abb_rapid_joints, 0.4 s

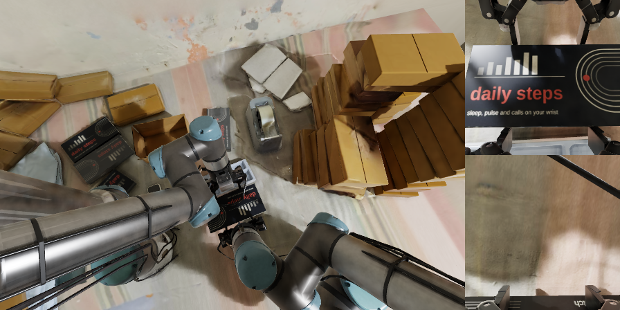R joints 143 -105 154 -154 -99 27, 111 0 42, 27 12 -96, -42 91 -1, 87. L joints 35 -91 140 -135 -112 -79, 222 50 43, -33 -17 -93, -42 91 -1, 87. Camera 81 2 761, 37 5 -93, 7 -100 -3
T_ROB_R: MoveAbsJ [143.2,-105.2,154.0,-153.7,-98.8,27.3], vmax, fine, tool0;
T_ROB_R: g_MoveTo 87.3;
T_ROB_L: MoveAbsJ [35.3,-91.3,139.5,-134.6,-111.7,-78.6], vmax, fine, tool0;
T_ROB_L: g_MoveTo 87.3;

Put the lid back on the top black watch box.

T_ROB_R: MoveAbsJ [136.5,-103.1,153.0,-157.4,-95.8,20.2], vmax, fine, tool0;
T_ROB_R: g_MoveTo 87.0;
T_ROB_L: MoveAbsJ [39.9,-88.6,134.9,-130.0,-110.8,-74.4], vmax, fine, tool0;
T_ROB_L: g_MoveTo 87.6;
